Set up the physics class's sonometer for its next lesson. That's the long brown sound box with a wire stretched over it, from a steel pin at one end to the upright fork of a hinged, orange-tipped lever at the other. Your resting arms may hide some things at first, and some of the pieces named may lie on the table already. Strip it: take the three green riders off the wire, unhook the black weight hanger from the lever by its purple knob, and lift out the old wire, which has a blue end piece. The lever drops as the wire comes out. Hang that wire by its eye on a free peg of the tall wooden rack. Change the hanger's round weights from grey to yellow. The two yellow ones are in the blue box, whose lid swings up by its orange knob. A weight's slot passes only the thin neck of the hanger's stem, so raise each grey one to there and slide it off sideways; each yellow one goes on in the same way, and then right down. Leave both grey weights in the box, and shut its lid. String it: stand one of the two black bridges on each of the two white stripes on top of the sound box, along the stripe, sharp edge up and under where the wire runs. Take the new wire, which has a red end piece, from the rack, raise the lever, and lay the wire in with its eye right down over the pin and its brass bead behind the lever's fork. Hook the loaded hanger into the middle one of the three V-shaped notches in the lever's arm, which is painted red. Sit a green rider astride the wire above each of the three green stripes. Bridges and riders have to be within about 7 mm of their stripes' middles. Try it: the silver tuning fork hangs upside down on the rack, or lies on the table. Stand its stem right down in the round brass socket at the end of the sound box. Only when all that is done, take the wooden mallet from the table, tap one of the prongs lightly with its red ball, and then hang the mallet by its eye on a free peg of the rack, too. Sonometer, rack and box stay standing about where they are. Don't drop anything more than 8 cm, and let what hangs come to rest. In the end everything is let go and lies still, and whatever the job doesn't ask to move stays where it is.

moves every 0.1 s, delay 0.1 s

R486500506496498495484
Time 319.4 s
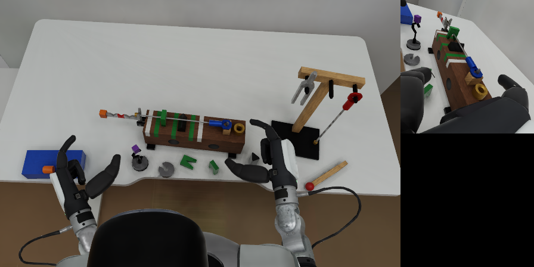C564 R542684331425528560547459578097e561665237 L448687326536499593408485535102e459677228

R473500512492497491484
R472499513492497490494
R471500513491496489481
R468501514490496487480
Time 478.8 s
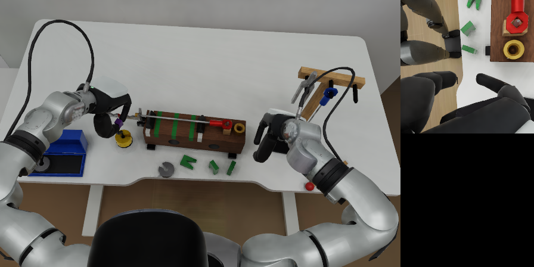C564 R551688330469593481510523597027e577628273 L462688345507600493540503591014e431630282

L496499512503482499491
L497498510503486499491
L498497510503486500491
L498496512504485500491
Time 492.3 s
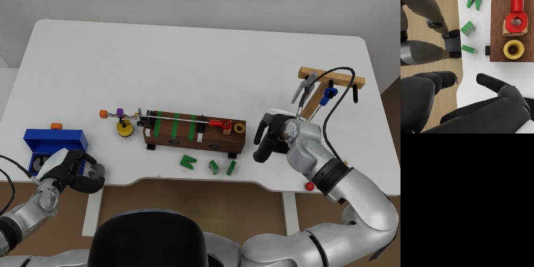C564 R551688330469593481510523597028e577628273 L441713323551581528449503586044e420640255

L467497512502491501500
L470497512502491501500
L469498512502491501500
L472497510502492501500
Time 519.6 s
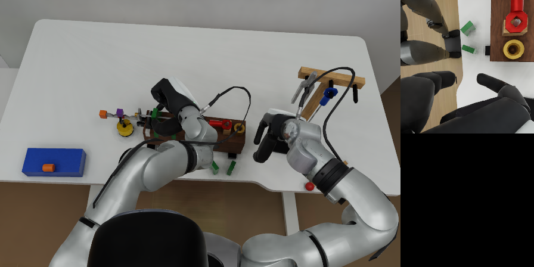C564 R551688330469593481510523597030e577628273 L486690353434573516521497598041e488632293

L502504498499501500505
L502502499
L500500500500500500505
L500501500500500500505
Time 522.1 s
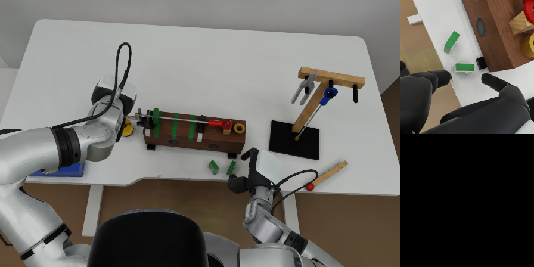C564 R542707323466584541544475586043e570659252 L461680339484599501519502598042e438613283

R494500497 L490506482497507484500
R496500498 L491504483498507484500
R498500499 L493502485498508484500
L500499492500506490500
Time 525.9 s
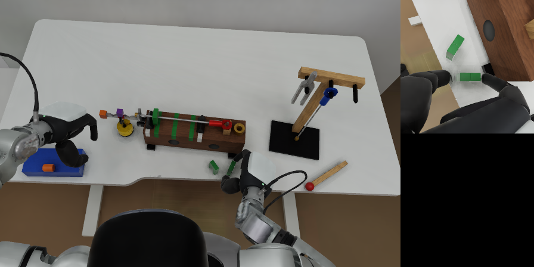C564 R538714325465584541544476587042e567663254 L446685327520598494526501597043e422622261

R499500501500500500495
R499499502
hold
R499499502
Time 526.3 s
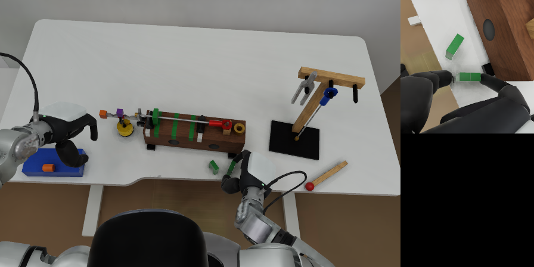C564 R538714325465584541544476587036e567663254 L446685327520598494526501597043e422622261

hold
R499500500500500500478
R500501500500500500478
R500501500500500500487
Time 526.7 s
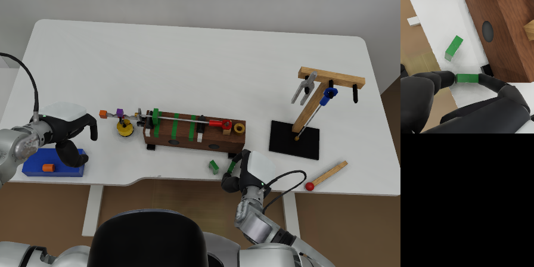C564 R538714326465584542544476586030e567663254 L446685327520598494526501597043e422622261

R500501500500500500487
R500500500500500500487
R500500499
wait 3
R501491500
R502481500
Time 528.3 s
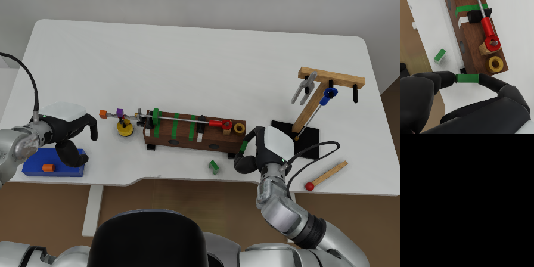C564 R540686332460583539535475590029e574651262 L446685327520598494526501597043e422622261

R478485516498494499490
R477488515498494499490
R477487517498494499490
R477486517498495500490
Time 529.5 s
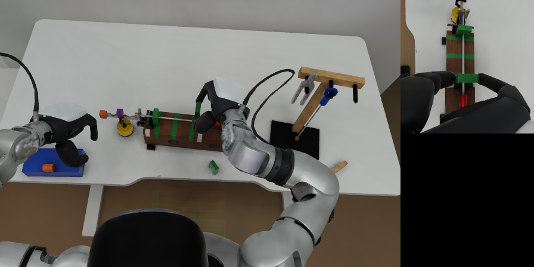C564 R511674348452585524510478597029e561641291 L446685327520598494526501597043e422622261

R478509514
R485505513503502500490
R492505512503502499490e489501506
R491503510503501500490
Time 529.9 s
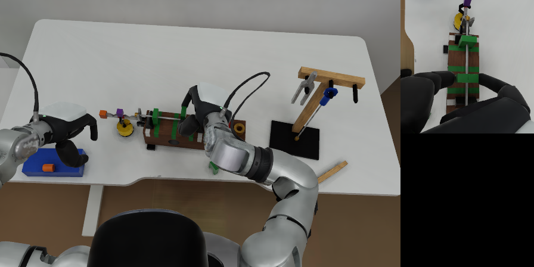C564 R503680350453585524510478597029e555645293 L446685327520598494526501597043e422622261

R490502508
R490502506
R492500506
R495499507503501501490
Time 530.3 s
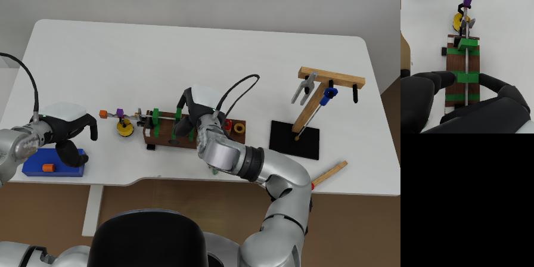C564 R500684350452585523509478597029e552646294 L446685327520598494526501597043e422622261

R495498507503501501490
R496499507503501501490
R495497507
R498497506e498495503
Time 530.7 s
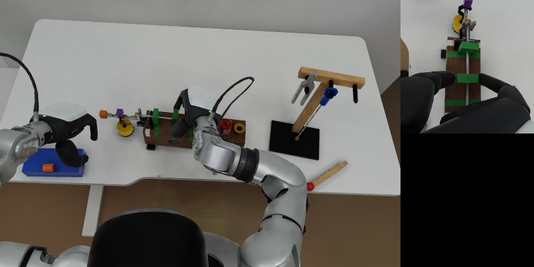C564 R498685350452584525509477597029e551647294 L446685327520598494526501597043e422622261

R499496505e499494503
R498494504
R498493504
R499493504
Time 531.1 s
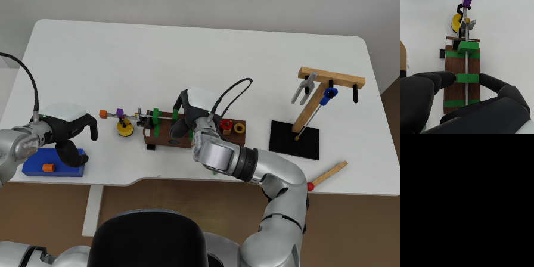C564 R498685351452584525509476597029e551646294 L446685327520598494526501597043e422622261

R499494504
R499495503
R501496503
R501498502
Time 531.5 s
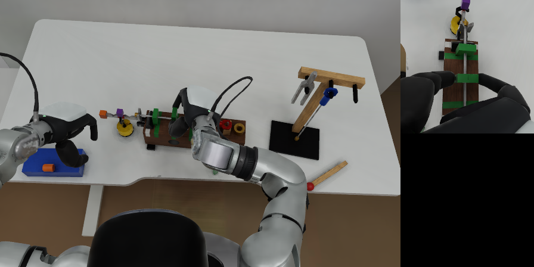C564 R498684351452584526510476597029e551646294 L446685327520598494526501597043e422622261

hold
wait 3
R500505501
R500509501
R500512501
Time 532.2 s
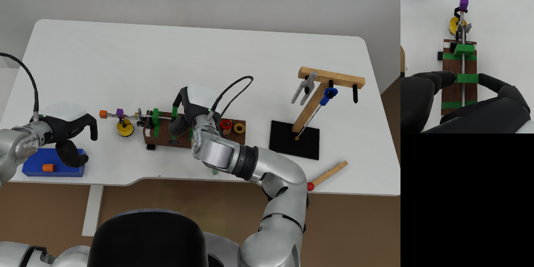C564 R498685352451583526510476597029e551646294 L446685327520598494526501597043e422622261

R501512501
R500510500
R500510500
R500510500
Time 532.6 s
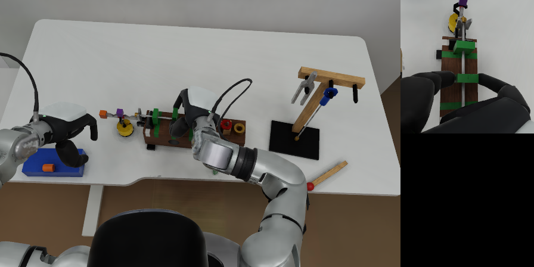C564 R498688352451583526510476597029e551647294 L446685327520598494526501597043e422622261

R500511500
R499508499
R499506498500500499525
R500504499501500499525
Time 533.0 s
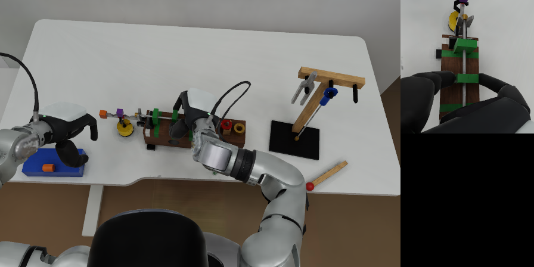C564 R498690353451583526510476597031e550648293 L446685327520598494526501597043e422622261

R501504499500500499515
R501504499500500499505
R501504498
R500503499
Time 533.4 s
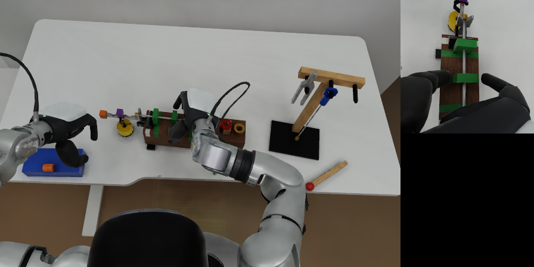C564 R498690353452583527510475596043e550648293 L446685327520598494526501597043e422622261

R500502499
hold
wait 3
R503494498
R506489496
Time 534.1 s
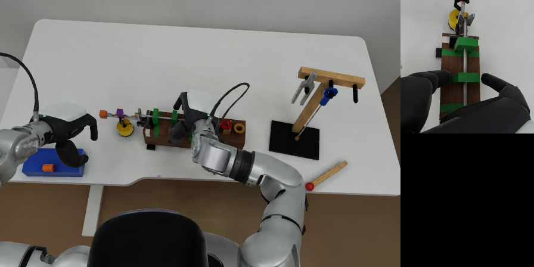C564 R498690352452584527510475596043e551648293 L446685327520598494526501597044e422622261

R511484493
R512483490
R518490482500496497500
R523499474500492493500
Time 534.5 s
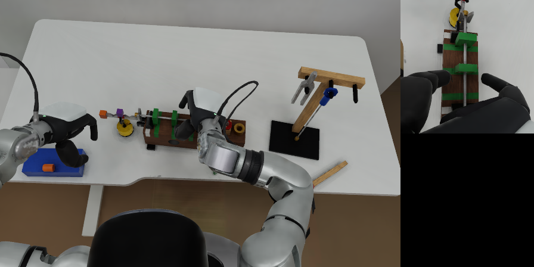C564 R503685350453584527509474596043e556646292 L446685327520598494526501597044e422622261

R521503478501493493500
R515507474500491494500
R515508472501489494500
R519507477501491493500
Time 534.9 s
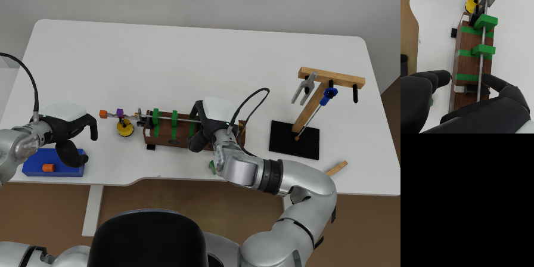C564 R513687342460588525497472596043e565642287 L446685327520598494526501597044e422622261

R517510475501490492500
R516513472501489492500
R517512477501491493500
R512516481501489492500
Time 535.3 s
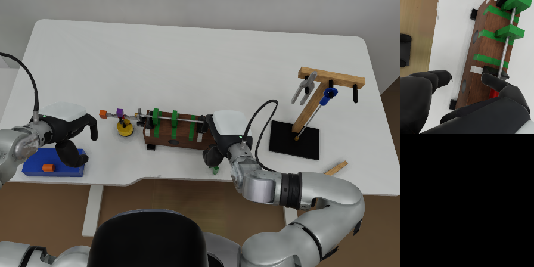C564 R520691333466592522484472594043e572637281 L446685327520598494526501597044e422622261

R509520484502487489500
R511525484502486487500
R511524488502488488500
R510521492501490490500
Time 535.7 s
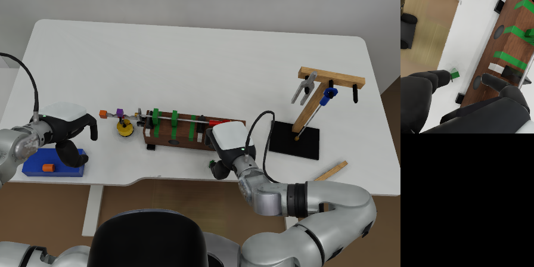C564 R522698328474594520466471590043e574635279 L446685327520598494526501597044e422622261

R508514495500494493500
R507511496500495494500
R506510496500495495500
R506511496501496495500
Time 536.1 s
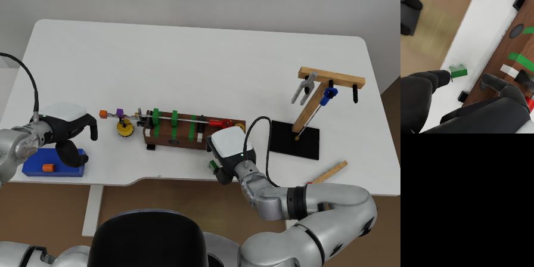C564 R524702327479596520457473586043e574635279 L446685327520598494526501597044e422622261

R506510496501496495500
R506509497501497495500
R506509497500497495500
R505509497500497496500
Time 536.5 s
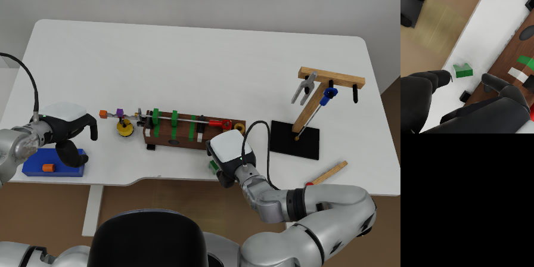C564 R525704326483596520451474583043e573636279 L446685327520598494526501597044e422622261

R505507498500498497500
R504505498
R502503499
R502502499
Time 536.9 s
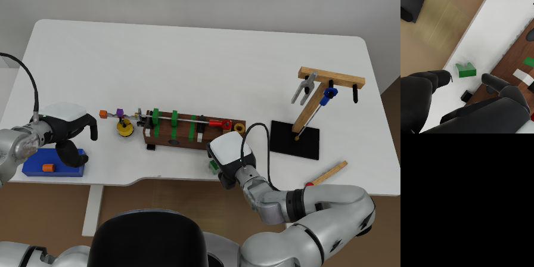C564 R525706325485597520449475582043e573636279 L446685327520598494526501597044e422622261

R502502499
R503501499
R503501500
R502501499
R502501500
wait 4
R500506501
R499511502
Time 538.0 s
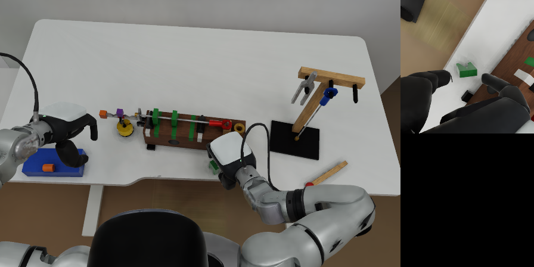C564 R526706325485597520449475582043e573637279 L446685327520598494526501597044e422622261

R499514502
R499511501
R498509501
R497508501
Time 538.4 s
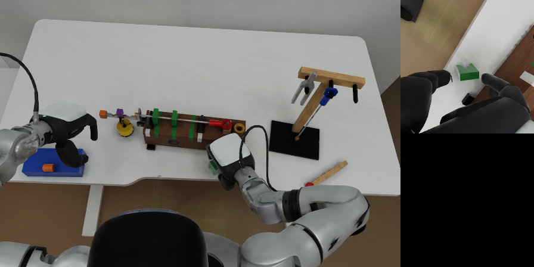C564 R526710326485597520449475582043e572639280 L446685327520598494526501597044e422622261

R497509501
R497509501
R499506500
R498504500499500500491
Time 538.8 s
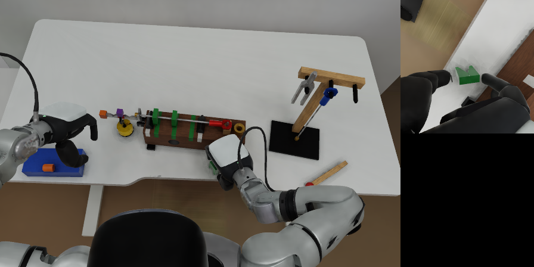C564 R526713327486597520449475582043e571641280 L446685327520598494526501597044e422622261

R498503499499500500491
R498503499499500500492
R499502500500500500495
R498501499
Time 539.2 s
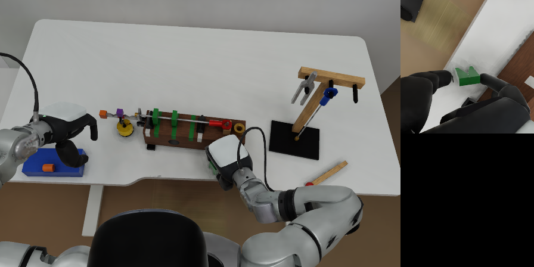C564 R526713327486597520449476582036e571641281 L446685327520598494526501597044e422622261

R498501499
R498501499
R498501499
R499501499499499500478
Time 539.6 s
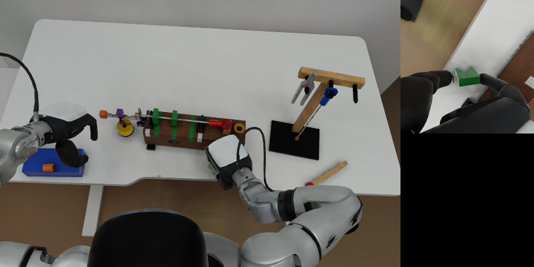C564 R525713327486597520449476582036e571641281 L446685327520598494526501597044e422622261

R500500500500500500478
R499500500500500500486
R500500500500500500486
R500500500500500500486
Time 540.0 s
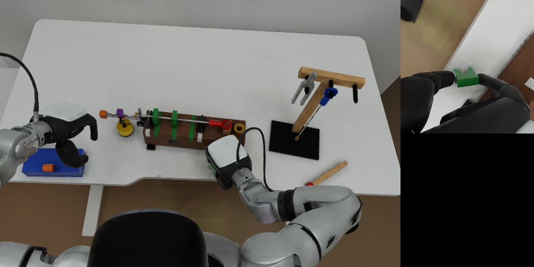C564 R525713327485597520449476582030e571641281 L446685327520598494526501597044e422622261

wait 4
R501484498
R502468496
R498450499499504502490
R488443500498507505490
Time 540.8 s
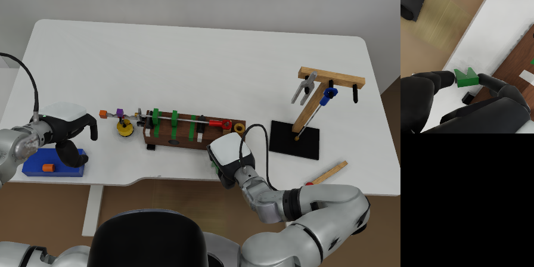C564 R527705326486597519450476583030e572636280 L446685327520598494526501597044e422622261

R486451510499511506490
R484462516499512506490
R485466530498513505490
R481461541499513506490
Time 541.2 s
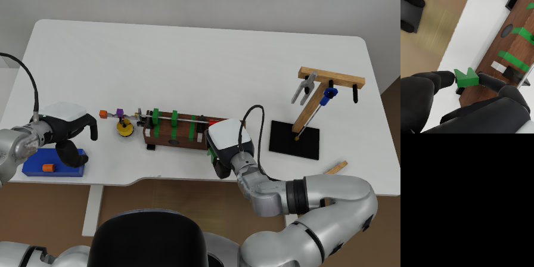C564 R521691330483597518463477590030e571631283 L446685327520598494526501597044e422622261

R485467541500511505490
R492480532500509504490
R495486524500506503490
R496488521501504502490
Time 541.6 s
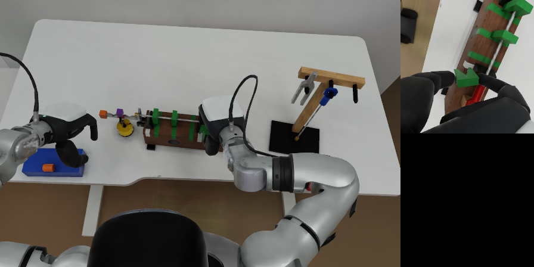C564 R517684341481597517473478594030e566630289 L446685327520598494526501597044e422622261

R496487518502503502490
R495489515502502502490
R495489514503502501490
R495488514503502501490
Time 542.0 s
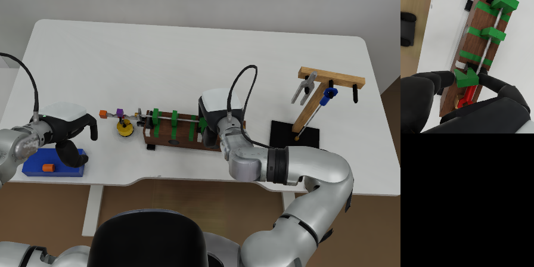C564 R516683344480597517476479595030e563630291 L446685327520598494526501597044e422622261

R496488514503502501490
R496488514502502502490
R496490512503502502490
R496490509503501502490
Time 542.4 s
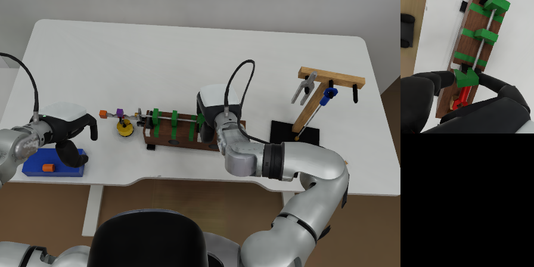C564 R515682347480597517478479595030e562630292 L446685327520598494526501597044e422622261

R498490507503501501490
R498491506503500501490
R499491507503500501490
R499491507503500501490
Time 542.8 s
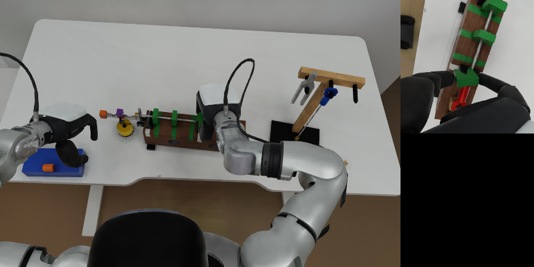C564 R514682347480596517478479595030e562630293 L446685327520598494526501597044e422622261

R499492506
R500494504
R501496503
R501497502
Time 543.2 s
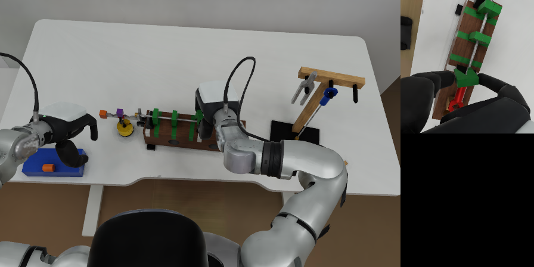C564 R514680348479596519479477595030e562629293 L446685327520598494526501597044e422622261

hold
hold
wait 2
R497503502501506497490
R494506504502512494490
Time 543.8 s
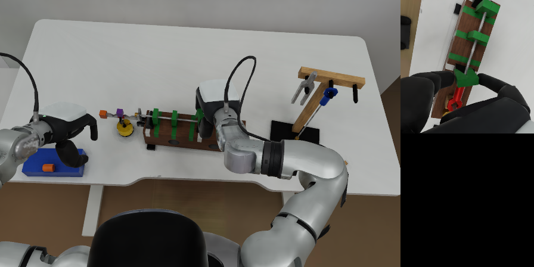C564 R514680349480596520480476595030e558630294 L446685327520598494526501597044e422622261

R496507506502518492490
R502508506502520491490
R504508506502521491490
R503517498497520491490
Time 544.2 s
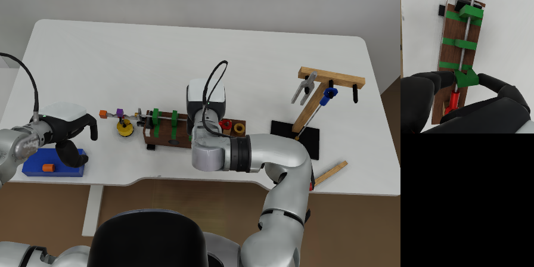C564 R509680352490595529493471595030e547633299 L446685327520598494526501597044e422622261

R507523494496514493490
R506523493496507496490
R506518497498502497490e496498500
R501517496e496495501
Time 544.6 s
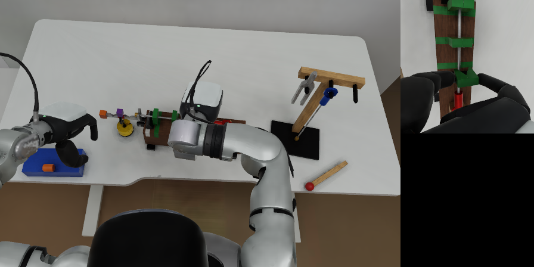C564 R509684352499596529506471595030e537632301 L446685327520598494526501597044e422622261

R502516495497500498490
R503515495
R502513496
R502515496e496497500
